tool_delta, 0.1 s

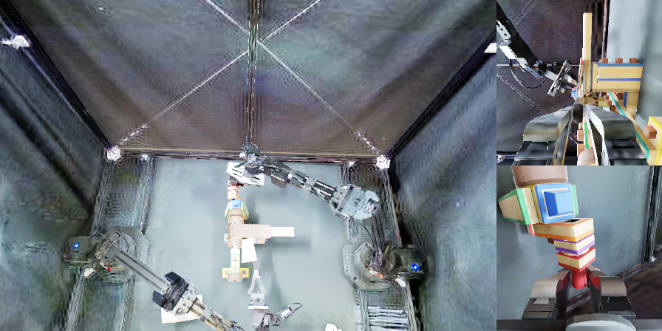R -36 1107 475, -50 86 7, -86 -50 12, 14. L 49 1110 147, 4 0 100, 0 100 0, 10. Camera 1246, 2 90 44, 100 -2 0

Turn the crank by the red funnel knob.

R499490492500500501486 L501504498500501500490
